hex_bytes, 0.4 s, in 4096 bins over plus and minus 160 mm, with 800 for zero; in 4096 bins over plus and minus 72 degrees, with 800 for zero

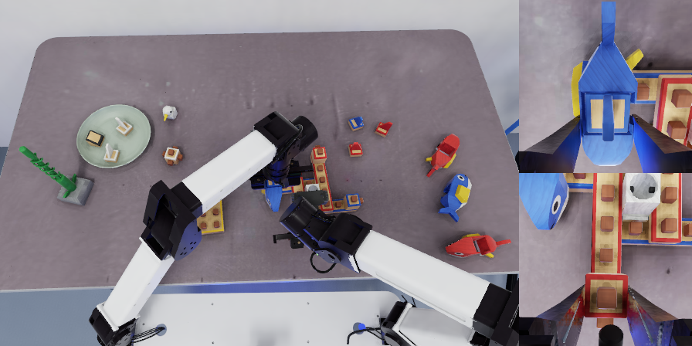R 118 789 212, -5 92 39, 99 1 11, 31. L 42 804 323, 0 100 0, 99 0 11, 40. Camera 866, 1 91 41, 100 -1 0

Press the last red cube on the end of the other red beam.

7D680984A7FE7FF7FAFFF8018098007FF801803FFF
